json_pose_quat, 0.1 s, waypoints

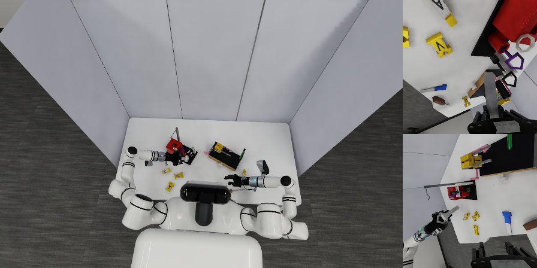R 251 -131 207, 16 81 -57, -34 -50 -80, 46. L 378 140 175, 20 -80 -56, 94 1 33, 22. Camera -151 -2 1458, 48 3 -88, 7 -100 0
{"right": {"position": [0.251, -0.131, 0.207], "rotation": [0.463, -0.866, 0.189, 0.010], "gripper": 0.046}, "left": {"position": [0.378, 0.140, 0.175], "rotation": [0.420, 0.673, 0.572, -0.208], "gripper": 0.022}}

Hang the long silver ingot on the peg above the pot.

{"right": {"position": [0.251, -0.131, 0.206], "rotation": [0.469, -0.863, 0.189, 0.012]}, "left": {"position": [0.430, 0.213, 0.173], "rotation": [0.511, 0.377, 0.755, -0.163], "gripper": 0.010}}
